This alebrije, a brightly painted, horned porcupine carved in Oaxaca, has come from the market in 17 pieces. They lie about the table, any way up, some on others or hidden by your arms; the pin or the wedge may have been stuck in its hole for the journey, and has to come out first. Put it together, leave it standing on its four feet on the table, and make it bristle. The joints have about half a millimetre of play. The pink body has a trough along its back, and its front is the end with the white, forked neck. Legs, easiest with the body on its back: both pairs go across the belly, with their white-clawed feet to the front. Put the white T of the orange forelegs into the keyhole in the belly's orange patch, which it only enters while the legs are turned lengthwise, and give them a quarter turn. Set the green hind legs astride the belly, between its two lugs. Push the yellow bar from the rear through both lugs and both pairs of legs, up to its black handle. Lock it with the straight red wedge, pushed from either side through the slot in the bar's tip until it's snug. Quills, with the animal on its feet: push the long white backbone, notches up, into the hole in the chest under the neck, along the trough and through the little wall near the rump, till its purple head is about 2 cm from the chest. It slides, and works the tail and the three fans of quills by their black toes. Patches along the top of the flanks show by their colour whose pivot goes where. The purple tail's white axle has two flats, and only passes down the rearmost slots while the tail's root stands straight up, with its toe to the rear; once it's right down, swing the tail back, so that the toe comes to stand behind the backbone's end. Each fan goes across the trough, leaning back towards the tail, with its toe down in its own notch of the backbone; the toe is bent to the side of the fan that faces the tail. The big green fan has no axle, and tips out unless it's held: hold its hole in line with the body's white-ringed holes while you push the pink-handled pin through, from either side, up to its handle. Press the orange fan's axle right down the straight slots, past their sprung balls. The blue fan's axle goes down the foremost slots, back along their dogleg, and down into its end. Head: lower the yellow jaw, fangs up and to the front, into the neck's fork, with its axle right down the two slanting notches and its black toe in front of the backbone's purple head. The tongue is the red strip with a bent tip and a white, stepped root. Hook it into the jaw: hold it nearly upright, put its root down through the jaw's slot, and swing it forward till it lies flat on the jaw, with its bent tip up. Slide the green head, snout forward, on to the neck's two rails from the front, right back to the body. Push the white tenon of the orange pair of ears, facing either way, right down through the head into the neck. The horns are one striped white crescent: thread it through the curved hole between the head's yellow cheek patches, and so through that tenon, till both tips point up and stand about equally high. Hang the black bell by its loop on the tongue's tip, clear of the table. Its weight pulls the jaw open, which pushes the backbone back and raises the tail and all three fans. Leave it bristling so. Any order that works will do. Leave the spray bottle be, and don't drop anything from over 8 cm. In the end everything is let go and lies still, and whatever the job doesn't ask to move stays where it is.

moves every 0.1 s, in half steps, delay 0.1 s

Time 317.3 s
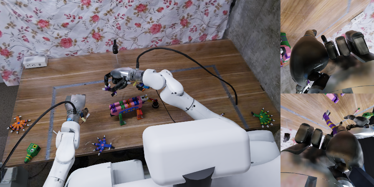C552 R460703417435572475543507410009e584697352 L427731413499589546465456583021e419695266

R504496460479512529494
R503508466482510526494
R505510481487508516494
R504514490495504507494
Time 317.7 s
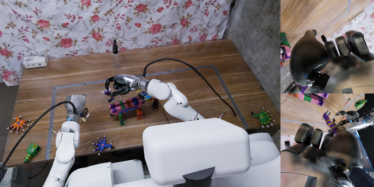C552 R460703410421555472535502406009e585704340 L427731413499589546465456583021e419695266

R503514496497502504494e512504490
R502518498e511502492
R504522499498502502494
R503520496
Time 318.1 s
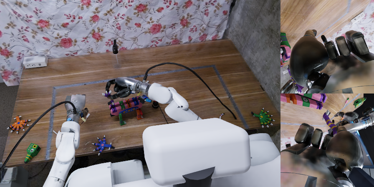C552 R460705409419552472534501406009e586706337 L427731413499589546465456583021e419695266

R503518496
R504516501
R504514503
R504510503
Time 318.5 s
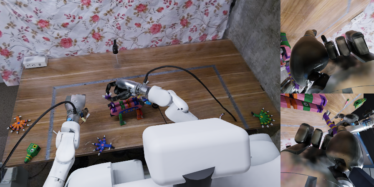C552 R460708408419551472533501406009e587707335 L427731413499589546465456583021e419695266

R502504500
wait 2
R502504500
R502508500
R500512500
R502516500
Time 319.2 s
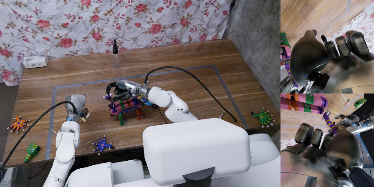C552 R460710409418551472533501406009e587707335 L427731413499589546465456583021e419695266

R502512500
R502514500
R502514500
R502512498
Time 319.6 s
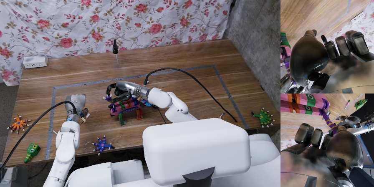C552 R460712409418551472533501406009e587707334 L427731413499589546465456583021e419695266

R502510500
R500510500
R502508500
R502504498
